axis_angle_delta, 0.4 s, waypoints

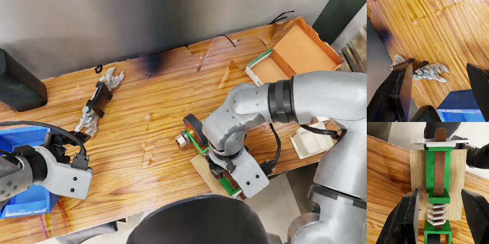R 161 -100 83, -23 -10 -97, -34 94 -1, 42. L 258 166 145, 29 -49 -82, -68 50 -53, 55. Camera 87 15 698, 30 -8 -95, -27 -96 0

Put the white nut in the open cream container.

right position: 1.3 1.3 2.4; rotation: 0.04 -0.19 -0.98 13.0; gripper: 4.2
left position: 0.0 0.0 0.0; rotation: 0.30 0.25 0.92 0.1; gripper: 5.6
